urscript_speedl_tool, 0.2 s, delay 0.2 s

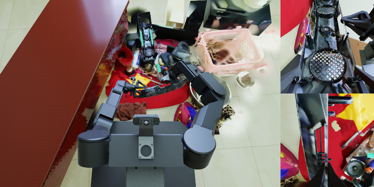R 195 1156 495, -27 96 -10, -38 0 93, 4. L 30 1164 439, 98 15 -14, 19 -94 27, 86. Camera 1368, 0 94 34, 100 0 0

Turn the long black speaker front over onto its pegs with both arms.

speedl(in_tool([-0.010, 0.017, 0.033, -0.05, 0.11, 0.09]), a=5) # right
rq_move(255) # right
speedl(in_tool([0.000, -0.008, 0.003, -0.24, -0.06, -0.63]), a=5) # left
rq_move(142) # left
